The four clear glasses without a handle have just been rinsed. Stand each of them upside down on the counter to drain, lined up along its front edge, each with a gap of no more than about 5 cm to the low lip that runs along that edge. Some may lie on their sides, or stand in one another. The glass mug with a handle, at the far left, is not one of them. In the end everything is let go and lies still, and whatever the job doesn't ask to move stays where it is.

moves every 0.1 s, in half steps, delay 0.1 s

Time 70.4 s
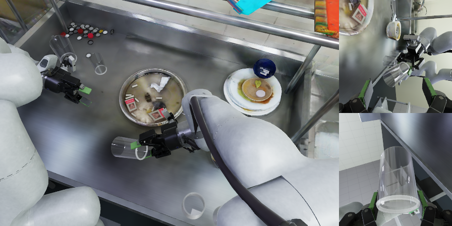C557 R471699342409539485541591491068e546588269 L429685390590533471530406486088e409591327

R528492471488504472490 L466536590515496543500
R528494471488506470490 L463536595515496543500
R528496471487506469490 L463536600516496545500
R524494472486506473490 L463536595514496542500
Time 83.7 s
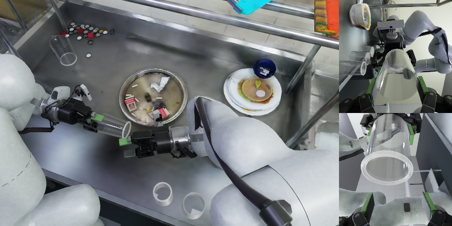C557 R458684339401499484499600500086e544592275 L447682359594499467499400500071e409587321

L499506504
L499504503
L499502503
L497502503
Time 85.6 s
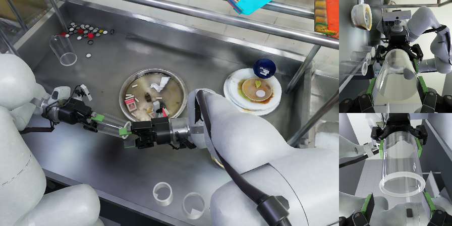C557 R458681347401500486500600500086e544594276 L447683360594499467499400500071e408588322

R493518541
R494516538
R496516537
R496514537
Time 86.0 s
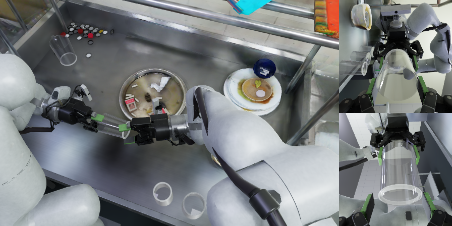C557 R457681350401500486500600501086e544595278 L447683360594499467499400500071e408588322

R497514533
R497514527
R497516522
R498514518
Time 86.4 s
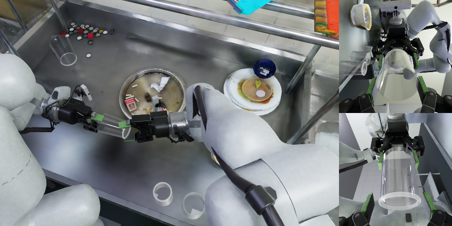C557 R457681353401500486500600501086e543597279 L447683360594499467499400500071e408588322

R500514517
R499514515
R499514515
R500512513
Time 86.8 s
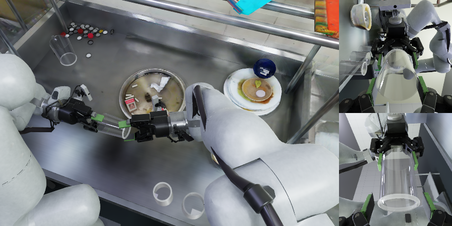C557 R457682354401501486500600500086e543597280 L447683360594499467499400500071e408588322

R501508508
R501504504
hold
R499496498
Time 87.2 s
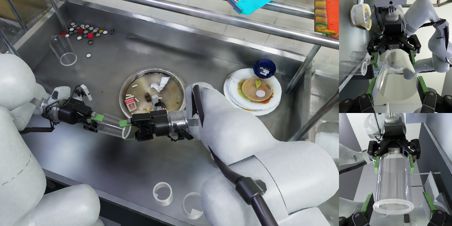C557 R457684355401499485499600500086e542600282 L447683360594499467499400500071e408588322

R501494496
R501496496
R501496496
R501496496
R501496496
R501496496
R501496496
R501492496
R501488496
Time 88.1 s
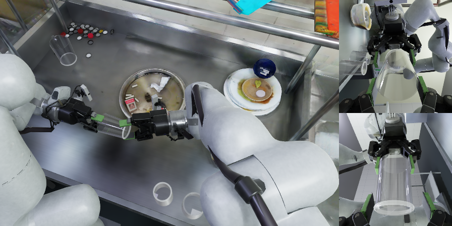C557 R457684355401499484499600500086e542600282 L447683360594499466499400500071e408588322

R501490496
R502494495
R502498495500500500460
R502502495500502500460
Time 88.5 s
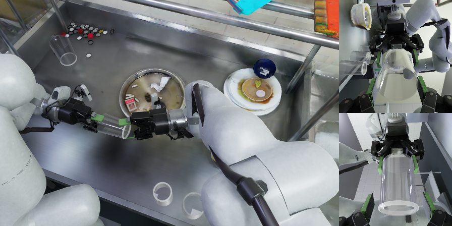C557 R456682355401499484499600500086e542600282 L447683360594499466499400500071e408588322

R502502495500502500460
R502502495500502500460
R501502496500502500460
R501502496500502500460
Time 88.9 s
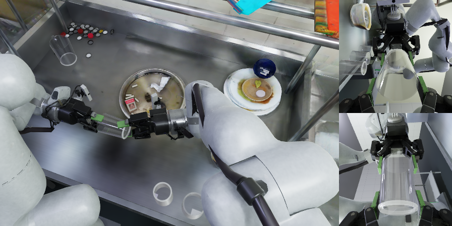C557 R457682355401499484499600500063e542599282 L447683360594499466499400500071e408588322

R501502496500502500460
R501502496
hold
hold
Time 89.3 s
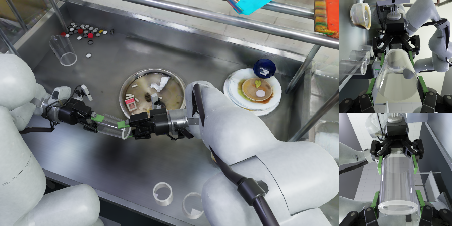C557 R457682355401499484499600500063e542599282 L447683359594499466499400501071e408588322

hold
L499500504503498501517
L498500505503498501517
R515502495 L481500511503498501517
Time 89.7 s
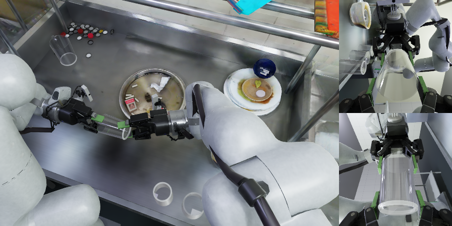C557 R457682355401499484499600500063e543599281 L447683359594499466499400501073e408588322

R533500491 L465500516503498501512
R537498489501500496490 L442498522
R534496488499500492490 L426496524
R524492490499498492490 L433500519
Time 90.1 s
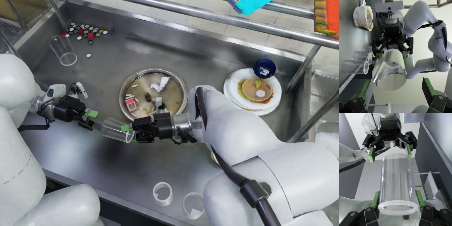C557 R460685353401501486501600498063e543598281 L442682362595501468500400498088e407588322

R514500487498498482490 L429494521
R507510483495498472490 L427488521494502496500
R501510485492498471490 L434486519494504496500
R500514481490498465490 L440488517495504498500
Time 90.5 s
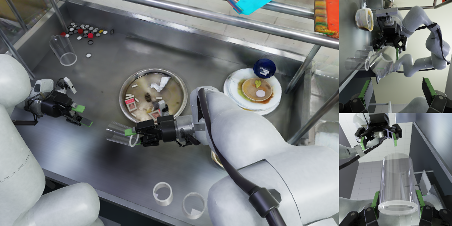C557 R463688350401510487510599497063e544595277 L431679366595501468500400498088e404590323

R501520478486498460490 L448490516495504498500
R502526476484500455490 L465498510495504498500
R502528474485500452490 L480504505495504498500
R502528474485502452490 L492510501495504498500
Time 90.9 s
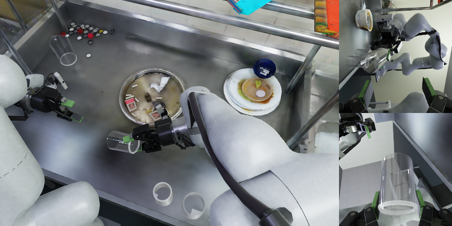C557 R463694346406529485531595491063e544591272 L424676368595501468500400498088e401591324

R502528474485502452490 L497510497495504498500
R502528476485502452490 L499510496495504498500
R503528478485502450490 L499508498
R502528482485504450490 L500506500
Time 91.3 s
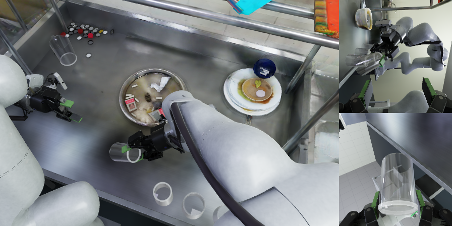C557 R464702339416552483554582484063e542587265 L423676368595500467500400499088e401592325

R500528483485504452490
R499530484485504452490
R499532485485504452490
R498532488487504451490e480508496
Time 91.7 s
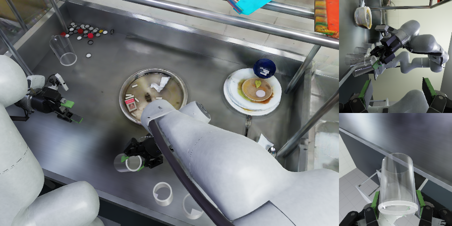C557 R465709333432570478573564477063e540586262 L423677368594499466499400500088e400593326

R497532491487504451490e475512500
R492532494489504451490
R487532498489504451490
R484538501489504451490
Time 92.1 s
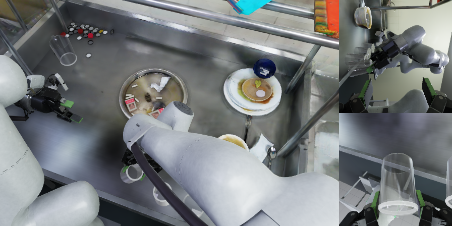C557 R467715326452583473587541472063e537587260 L423677368594499466499400500088e400593326

R483546506489504449490
R485552512489504449490
R488554515487504450490
R488554521491502461490
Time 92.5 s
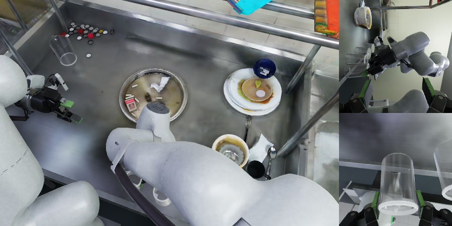C557 R467721321472591468593517468063e532589259 L423677368594499466499400500088e400593326

R488552527495502472490
R490546531498500482490
R492532530499500485490
R492524530499500490490
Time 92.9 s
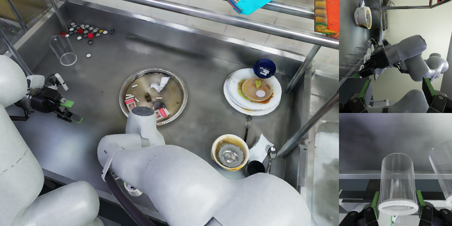C557 R467729320483592465594505467063e525595261 L423677368594499466499400500088e400593326

R489518529499500492490
R489518529500500494490
R487518530
R487520530
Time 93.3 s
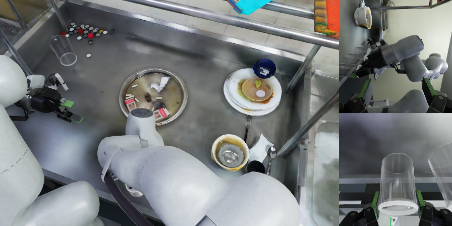C557 R468732320484592465594503467063e524596261 L423677368594499466499400500088e400593326

R485520531
R483516531
R481512532
R480508533
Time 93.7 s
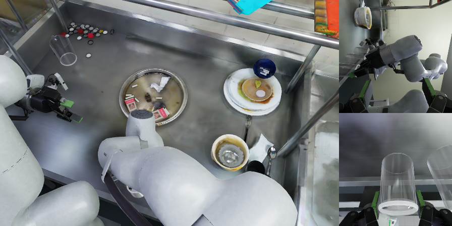C557 R468733320486592464595502467063e523598262 L423677368594499466499400500088e400593326

R480506533
R481504530
R483500523
R486498515
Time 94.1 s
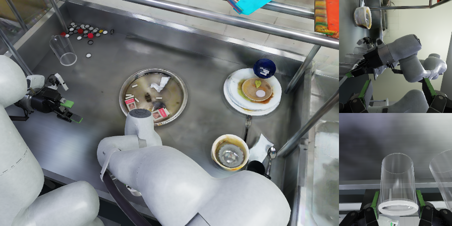C557 R467735323486593465595502467063e521599263 L423677368594499466499400500088e400593326

R492498507
R496498501
hold
R503500497
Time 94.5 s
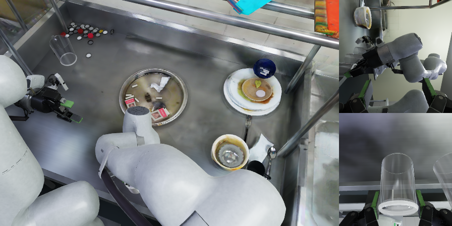C557 R465735324486593465594502467063e521601264 L423677368594499466499400500088e400593325

R503500497
R503498497
R503498497
R503500497
R503500497
R503500497
R503500497
R503498497500500500518
R503498497500500500518
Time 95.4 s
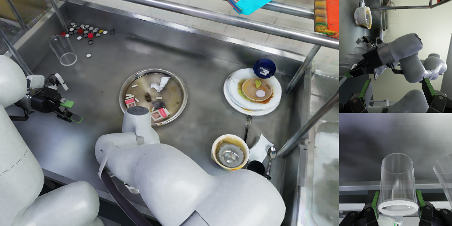C557 R465735324486593465594502467063e521601264 L423677368594499467499400500088e400593325

R503498497500500500518
R503498497500500500516
R501482496
R501466496
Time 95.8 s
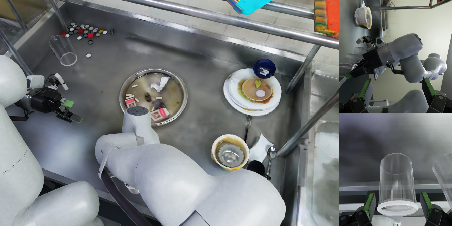C557 R466735324487593465595501468080e521601264 L423677368594499467499400500088e400593325

R500446494
R497430491
R500408489
R505396490
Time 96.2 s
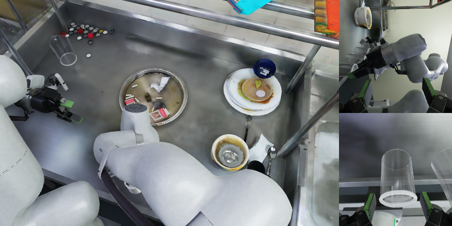C557 R465730324487593465595501468080e523598263 L423677368594499467499400500088e400593325

R525392498
R540392505
R560398513
R570404520
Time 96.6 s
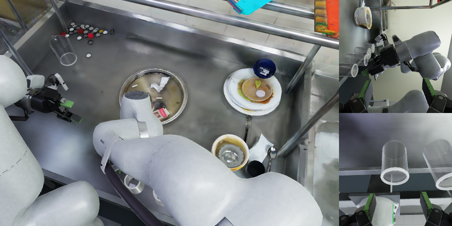C557 R468715326487593465595501468080e529592260 L423677368594499467499400500088e400593325

R561422517
R548438511
R526462502
R511480496
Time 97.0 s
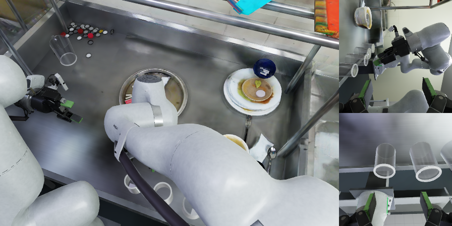C557 R478704330487593465594501467080e536587259 L423677368594499467499400500088e400593325

R502492493
R499494492
R499494492
R498492494
R498492494
R499494496
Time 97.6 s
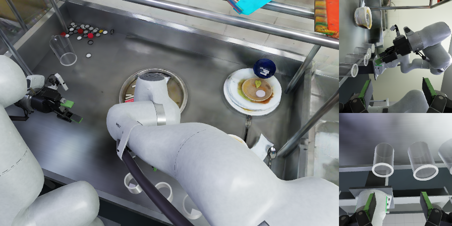C557 R479703330487593465594501467080e537586258 L423677368594499467499400500088e400593325

R499496496
hold
hold
hold
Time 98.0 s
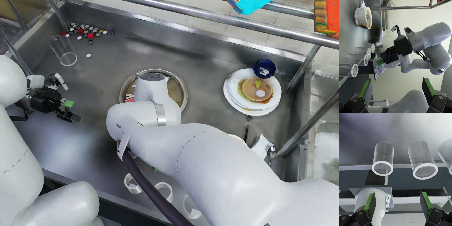C557 R479702329487593465595501468080e537586257 L423677368594499467499400500088e400593325

hold
hold
hold
hold
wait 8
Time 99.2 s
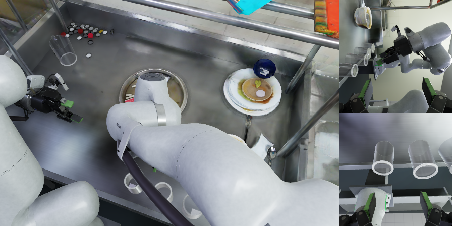C557 R479702329486593465595502467080e537586257 L423677368594499467499400500088e400593326

hold
hold
hold
hold
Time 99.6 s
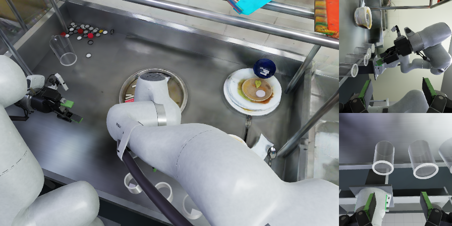C557 R478702329486593465595502467080e537586257 L423677368594499467499400500088e400593326

done
